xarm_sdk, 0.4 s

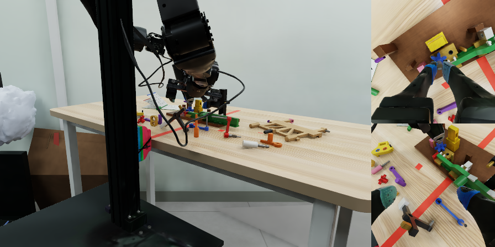R 262 -21 83, 50 66 -56, 69 -69 -21, 94. L 377 64 61, 23 -16 -96, -60 -80 -1, 9. Camera -400 -547 230, 75 61 -25, 63 -77 0
right.set_servo_cartesian([261.6, -21.1, 82.6, -159.7, -53.7, 28.3])
right.set_gripper_position(841)
left.set_servo_cartesian([376.6, 64.5, 60.8, -179.2, -16.1, -36.9])
left.set_gripper_position(77)

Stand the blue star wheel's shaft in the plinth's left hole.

right.set_servo_cartesian([261.6, -21.1, 82.7, -159.7, -53.7, 28.4])
right.set_gripper_position(844)
left.set_servo_cartesian([376.6, 64.5, 55.0, -179.3, -16.1, -36.9])
left.set_gripper_position(0)
